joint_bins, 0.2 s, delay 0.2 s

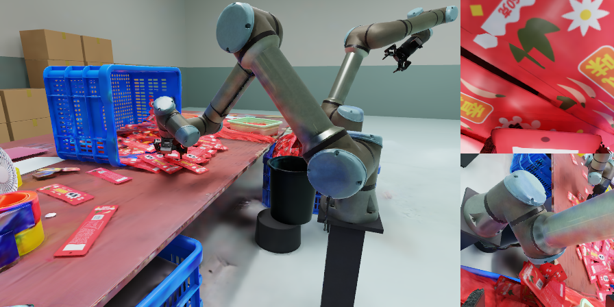R joints -45 -67 50 -19 -90 -61, -178 -669 845, 58 58 -57, 69 1 72, 88. L joints 74 -49 97 -169 -117 45, 715 107 450, 30 -56 -77, 91 40 7, 68. Camera 62 1084 790, 35 -90 -28, -93 -36 0

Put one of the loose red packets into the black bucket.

128 128 128 128 128 128 255 119 104 141 148 141 122 87
